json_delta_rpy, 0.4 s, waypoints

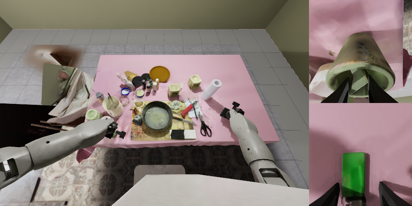R 528 -513 14, 35 -23 -91, -54 -84 0, 53. L 386 364 70, 10 29 -95, -94 34 0, 24. Base. Head 0 62. Camera 157 62 930, 46 -1 -89, -1 -100 1

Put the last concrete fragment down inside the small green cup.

{"right": {"position": {"x": 1.7, "y": 4.1, "z": -0.2}, "rotation": {"roll": 0.6, "pitch": -0.6, "yaw": 0.0}, "grip": 0.12}, "left": {"position": {"x": 0.1, "y": 0.1, "z": 0.1}, "rotation": {"roll": 0.1, "pitch": -0.3, "yaw": 0.1}, "grip": 0.44}}
